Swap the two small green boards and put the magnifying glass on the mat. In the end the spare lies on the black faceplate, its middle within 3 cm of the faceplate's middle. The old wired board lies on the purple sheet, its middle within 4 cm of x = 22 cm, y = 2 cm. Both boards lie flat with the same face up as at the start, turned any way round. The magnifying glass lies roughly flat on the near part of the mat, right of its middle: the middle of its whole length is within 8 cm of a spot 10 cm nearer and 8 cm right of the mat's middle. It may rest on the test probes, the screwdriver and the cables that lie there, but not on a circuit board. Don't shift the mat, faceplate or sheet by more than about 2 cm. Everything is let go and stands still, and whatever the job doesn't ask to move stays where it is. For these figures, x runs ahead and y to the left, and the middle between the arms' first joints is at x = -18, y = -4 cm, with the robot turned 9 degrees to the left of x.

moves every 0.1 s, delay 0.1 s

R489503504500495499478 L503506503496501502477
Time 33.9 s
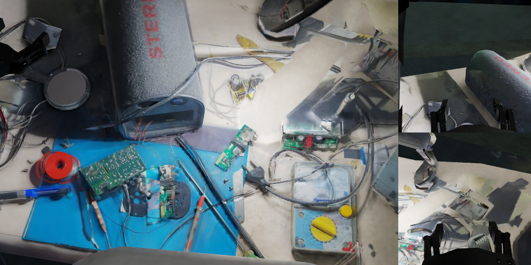C569 R597643330487560579599500516072e622627204 L434647350536530588593496463072e410661220

R477506508501490498478 L506512506493502504477
R464511511501484496487e516461514 L510517509489503507485
R455514512501480495500e517457523 L512522509485503509500
R455516507500477493500 L512521505485503509500
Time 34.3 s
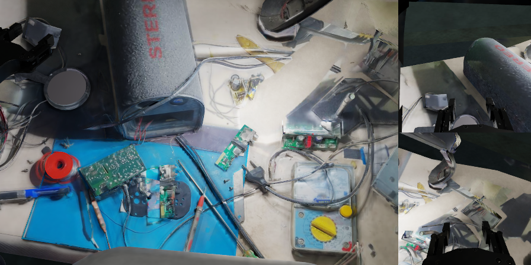C569 R582647335473559576593495537051e626619210 L437655352535548581592498461050e405658228

R455513506501476493500 L511520501485503509500e481485530
R456509505502476494500 L508520494485503509500e463466522
R456509502502476495500 L505519488485502510500
R460511498502476495500 L499521479484500511500
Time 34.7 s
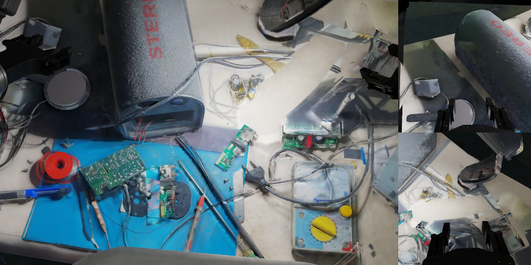C569 R566652336456562565575486564051e626618220 L441662350532565569591499458050e396649238

R463514496501476494500 L498521473484500511500e464447512
R467516494500477492500 L498519465484499510500e473455507
R468516494500477492500 L498517461485497508500
R470517493500477492500 L504516459487497506500
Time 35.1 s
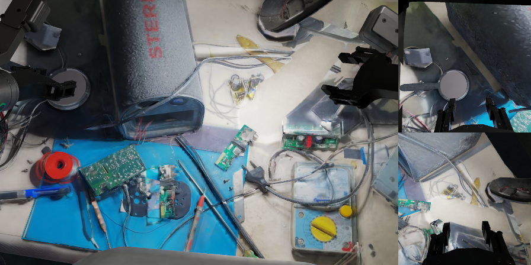C569 R552659334443568547547479586051e623622231 L441671338521583551592501460050e382631242

R472517492499477491500 L509516459488497504500e486468502
R473517492499477490500 L515517463490496503500e489471507
R473516493499478490500 L519518466491496503500
R474516492499478490500 L533517471492496501500
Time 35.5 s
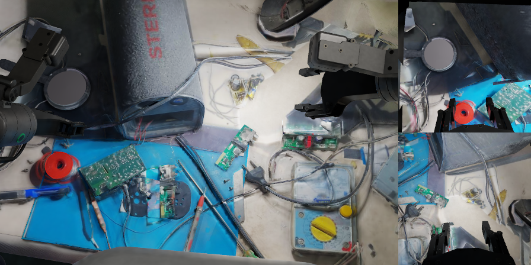C569 R540667330441577526512477597051e618623244 L445678321514592538594500467050e380623245

R476515491499478489500 L541515476493496500500e516521527
R478516492499478488500 L549510480496497500500e513497542
R478516492499478488500e479482536 L550506484498498502500
R480517493499478488500e478478535 L540503489499499503500
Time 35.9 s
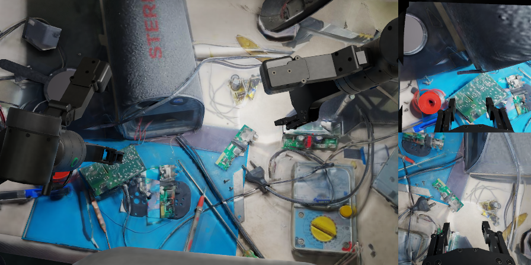C569 R530674327449586506476480595051e610622258 L461684311510595530597498474050e385625256

R485518494500478486500 L531502493500499503500e516471547
R486520494501479486500 L514500498
R487521494501479487500 L503499501
R492523495501480487500e471481525
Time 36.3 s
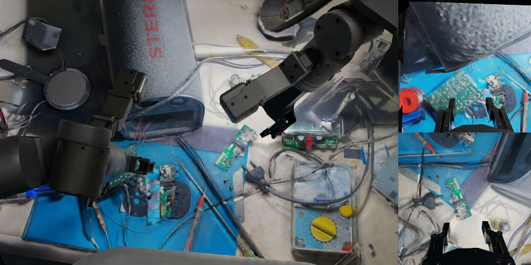C569 R523682324467594492444487582051e600617271 L471685308508595530597500475050e390617270

R496524496501481486500e471480523 Le499489504
R500520499501485488500 Le499486505
R501517499501488491500 L498499501
R502510500500494496500
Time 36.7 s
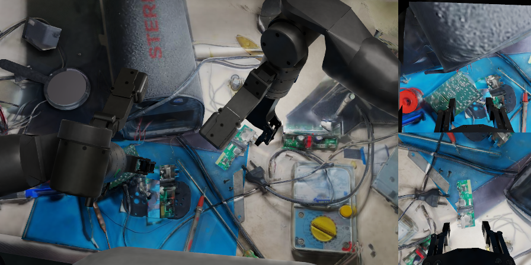C569 R521691322486598487425498566051e590611279 L471685308508595530597500475050e390614272

R501503499e497492503
Re500491502
R502499502
hold
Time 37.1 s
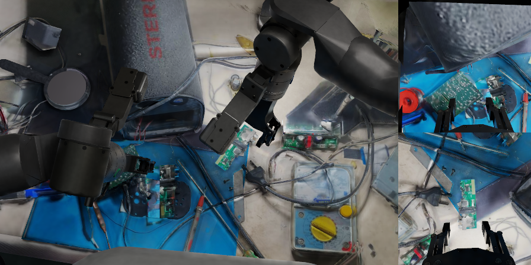C569 R522693322489598486422500563051e588610280 L471685308508595530597500475050e390613272

hold
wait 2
R499503500
R499505500
R499510499
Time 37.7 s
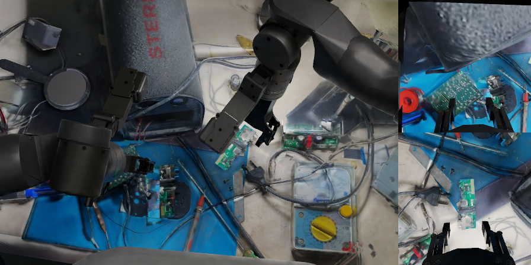C569 R522693322489598487422500563051e587609280 L471685308508595530597500475050e390613272

R499514498e495489504
R497517495e493487505
R500516498
R498515496
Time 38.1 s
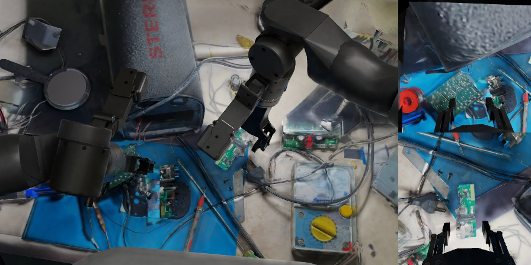C569 R520699321488598486422499563051e585607282 L471685308508595530597500475050e390613272

R497514494
R499509496e496494503
R500504498e497492503
R502500501
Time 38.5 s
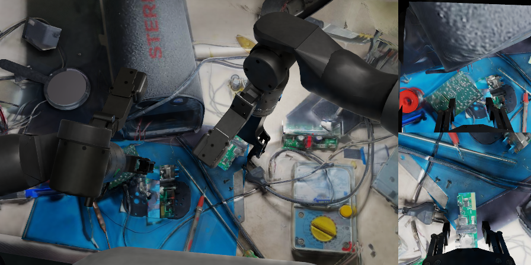C569 R519703320488598486423499563051e584607282 L471685308508595530597500475050e390613272

hold
hold
R501501500501500499460
R501501500501500499460
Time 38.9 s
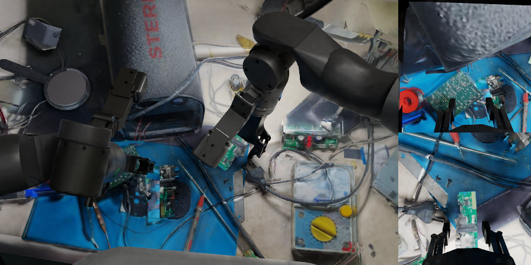C569 R519703320489598487422500563044e584607282 L471685308508595530597500475050e390613272

R500500499500500500462
R500500500500500500468
R500500500500500500468
R500500500500500500468
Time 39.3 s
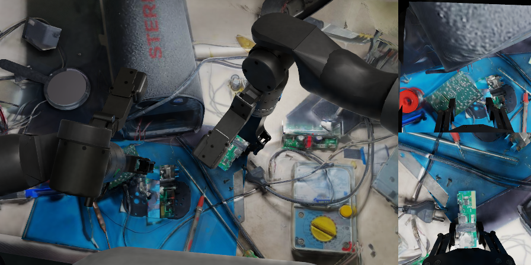C569 R519703320489599487422500563032e584606282 L471685308508595530597500475050e390613272

R500496500
R500491500
R503485503500502501490
R505481508500503502490e505480500
R503485506500507504490e508481499 Le500489503
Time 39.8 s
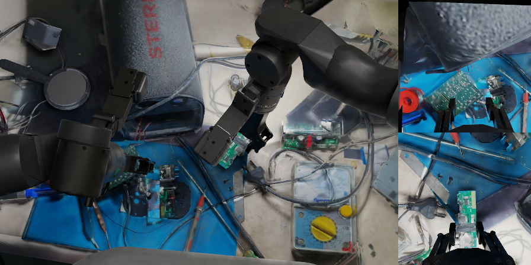C569 R520699320488598487423499564032e585604282 L471685308508595530597500475050e390613272

R501490503502510504490 Le500487504
R496493494501515507490 L499499502
R491492491500519510490
R493492487500521510490
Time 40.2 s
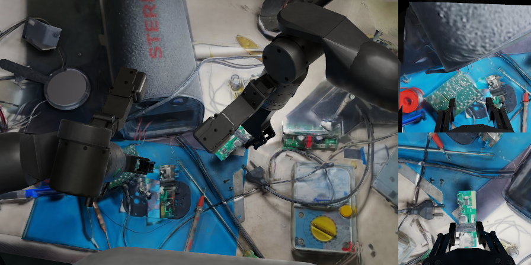C569 R519695321477597492437492578032e591600279 L471685308508595530597500475050e390610273

R494493484499522509490
R498494483499522508490 Le500490503
R502495483499522507490 Le500489503
R507496482498522506490 L510496505503501499500
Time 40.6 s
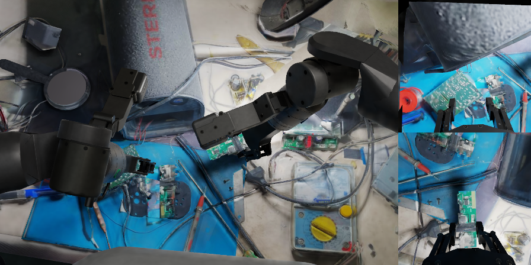C569 R517692316464593502468486594032e603603271 L471685308508595529597500476050e390609274

R509496482498523505490 L521492507504501497500
R512496483498523504490 L532492505504500495500
R514495483498523504490 L538494504504500495500
R517495484498523503490 L536503494502500496500
